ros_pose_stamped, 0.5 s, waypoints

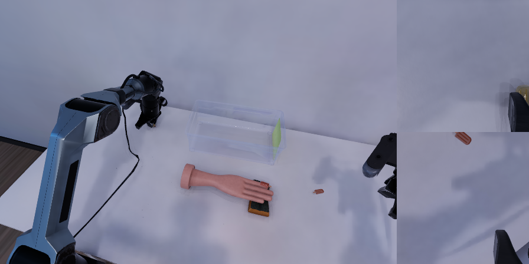R 330 -336 178, 33 -3 -94, 82 -48 31, 18. L 509 350 16, 12 21 -97, 98 -19 8, 12. Camera 2 5 603, 65 19 -74, 28 -96 0
right_pose: {position: {x: 0.3296, y: -0.3358, z: 0.1782}, orientation: {x: 0.849, y: 0.500, z: 0.137, w: 0.101}}
right_gripper: {position: 0.0185}
left_pose: {position: {x: 0.5093, y: 0.3500, z: 0.0155}, orientation: {x: -0.764, y: -0.634, z: -0.112, w: 0.042}}
left_gripper: {position: 0.0123}

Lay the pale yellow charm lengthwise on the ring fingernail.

right_pose: {position: {x: 0.3296, y: -0.3352, z: 0.1782}, orientation: {x: 0.849, y: 0.499, z: 0.137, w: 0.102}}
right_gripper: {position: 0.0195}
left_pose: {position: {x: 0.5080, y: 0.3448, z: 0.0367}, orientation: {x: -0.763, y: -0.636, z: -0.109, w: 0.043}}
left_gripper: {position: 0.0103}
